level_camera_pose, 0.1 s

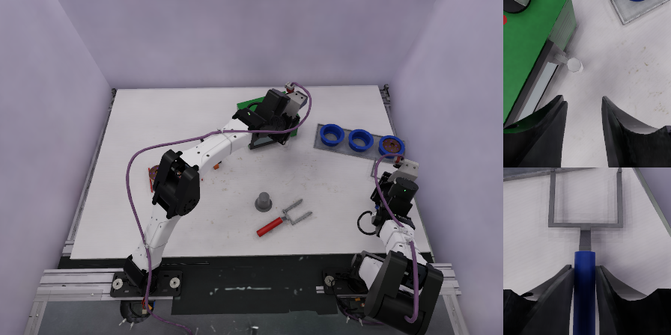R 423 879 441, 34 51 79, 92 2 -40, 20. L 104 802 609, 50 67 55, 74 0 -67, 36. Camera 941, 0 86 51, 100 0 0
R606720360534551579592502460020 L526700402550567555574500433036

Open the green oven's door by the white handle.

R606720360534551579592502460000 L525702402549569554575500434036
